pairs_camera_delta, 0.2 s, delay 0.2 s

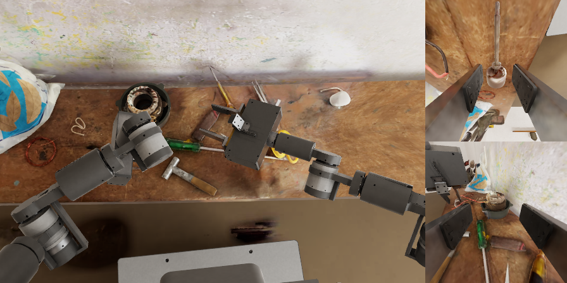R -4 -53 1126, -88 -30 36, 41 -85 31, 64. L -254 53 1162, -35 31 89, -3 94 -33, 37. Camera 1195, 0 -33 -94

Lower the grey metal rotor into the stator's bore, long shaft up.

R: position x=+0 y=+0 z=+0 grip=+1 | L: position x=-2 y=+18 z=+51 rotation rx=-0.1 ry=+0.2 rz=-0.2 grip=-2
